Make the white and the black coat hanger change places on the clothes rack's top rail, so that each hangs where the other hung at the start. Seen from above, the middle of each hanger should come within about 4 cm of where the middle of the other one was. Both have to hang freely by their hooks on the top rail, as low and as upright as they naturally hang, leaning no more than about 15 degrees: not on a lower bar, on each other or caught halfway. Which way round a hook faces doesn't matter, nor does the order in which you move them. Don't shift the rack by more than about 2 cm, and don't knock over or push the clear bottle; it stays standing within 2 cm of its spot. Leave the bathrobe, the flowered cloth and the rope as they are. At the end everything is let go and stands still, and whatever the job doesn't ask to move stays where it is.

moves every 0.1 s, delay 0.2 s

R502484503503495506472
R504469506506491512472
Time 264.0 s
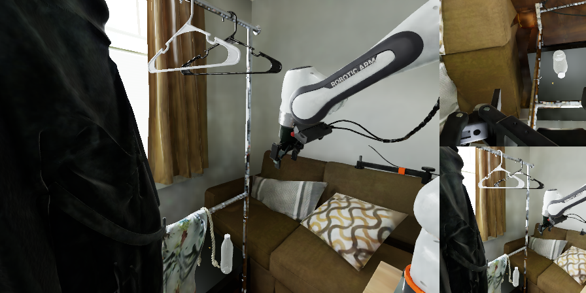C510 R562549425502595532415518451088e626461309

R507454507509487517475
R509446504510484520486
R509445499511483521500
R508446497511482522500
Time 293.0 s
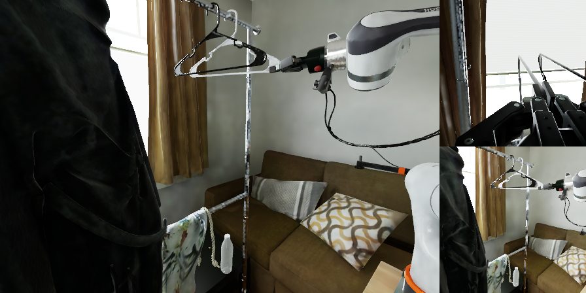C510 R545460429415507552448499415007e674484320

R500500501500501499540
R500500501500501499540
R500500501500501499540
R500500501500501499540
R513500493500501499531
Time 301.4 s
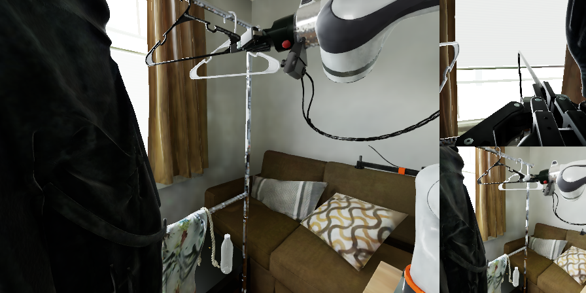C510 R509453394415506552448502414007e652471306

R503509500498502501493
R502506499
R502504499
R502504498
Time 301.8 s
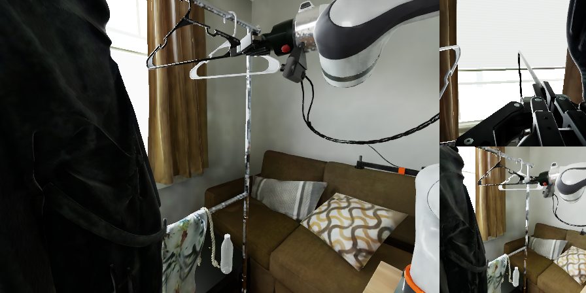C510 R509456394415506552448502415007e652471306

R502504498
R503504499
R503502501
R504501501
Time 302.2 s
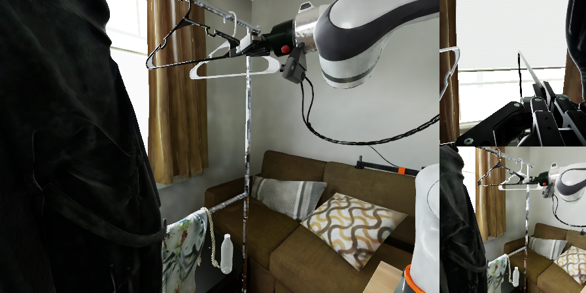C510 R508456393415506552448500415007e652471306

R503499501
R503499499
R502499499
hold
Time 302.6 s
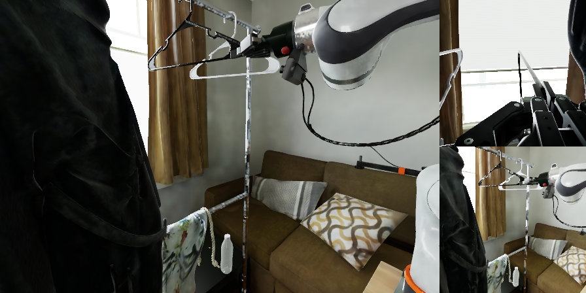C510 R509457394416506554446499416007e651471304

hold
hold
hold
hold
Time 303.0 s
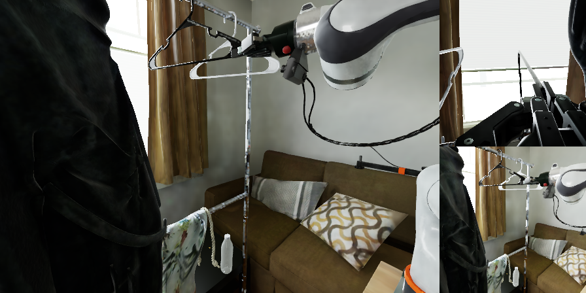C510 R509457394416505554446499416007e651471304

R499501499500499500540
R499501499500499500540
R500501499500499500540
R500501499500499500540
R513501491499499500531
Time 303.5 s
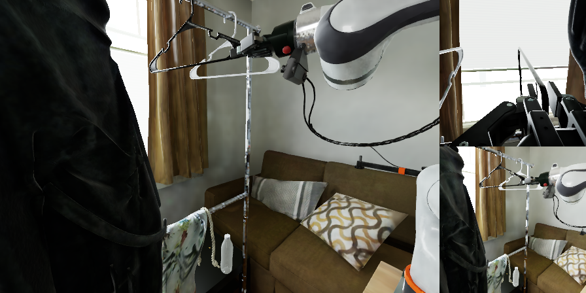C510 R509457394416505554446500416024e652471304

R525500483499499500521
R529500480499499500512
R537500475
R539502476
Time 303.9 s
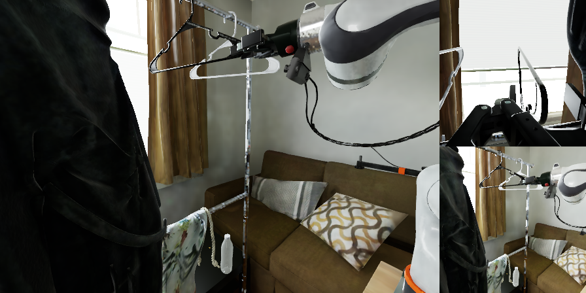C510 R512457392415506553447500415059e654474302

R538504478
R528504484
R524504486
R520504489
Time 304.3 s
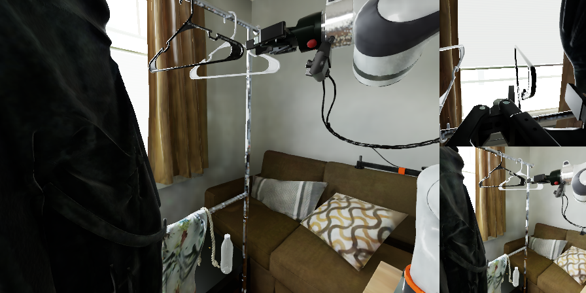C510 R522456385415505552448499415060e663483296

R517503491
R516502492
R514502493
R512501494
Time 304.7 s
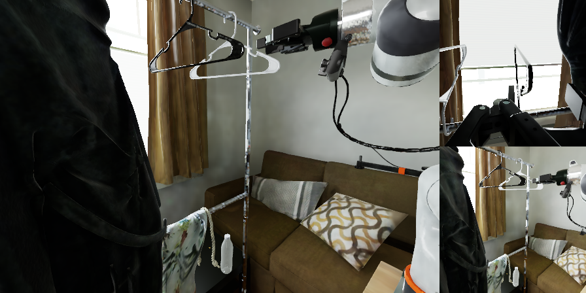C510 R527457382415505552448499415060e667491291

R511501494
R510501494
R510501494
R508500496
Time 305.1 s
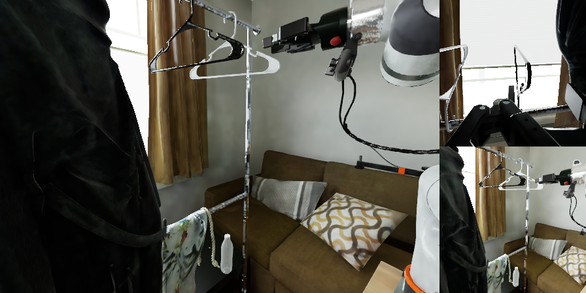C510 R530457380415505552448499414060e669495289

R506500498
R503500499
hold
hold
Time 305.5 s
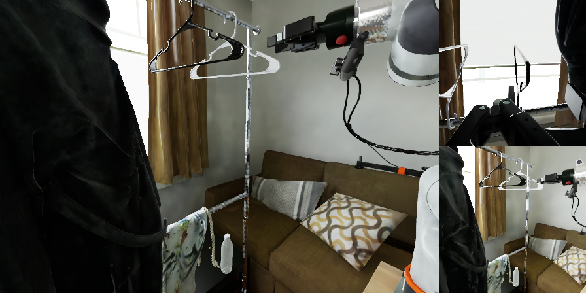C510 R532457379415505552448499415060e670498287

hold
hold
hold
hold
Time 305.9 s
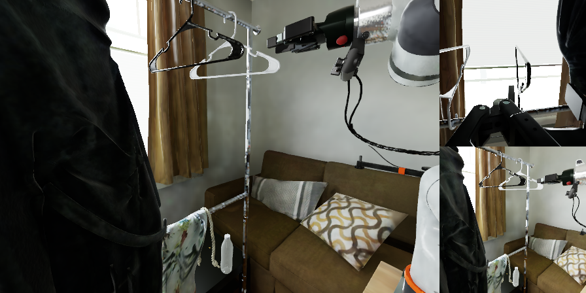C510 R532457379415506553447500415060e669498286

hold
hold
hold
hold
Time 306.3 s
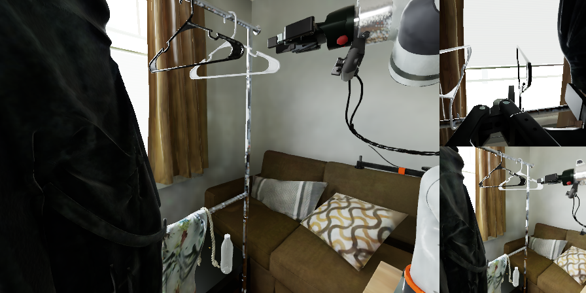C510 R533457379416506553446499416060e669499285

hold
hold
hold
hold
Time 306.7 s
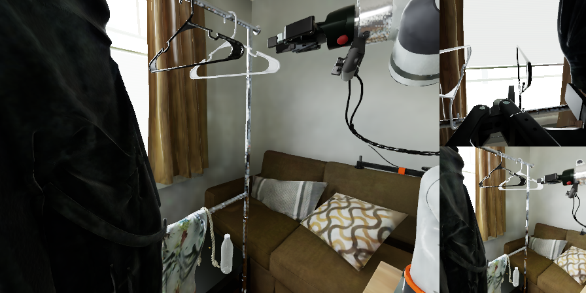C510 R533457379416506553447499416060e669499285

hold
hold
hold
hold
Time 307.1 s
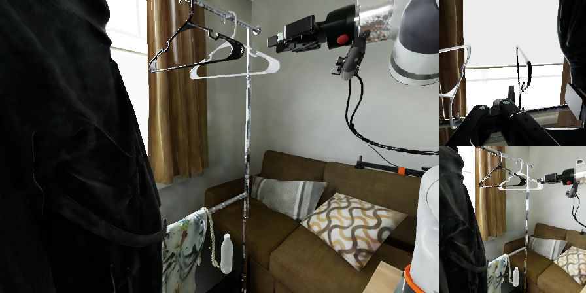C510 R533457379416506553447499415060e669499285

hold
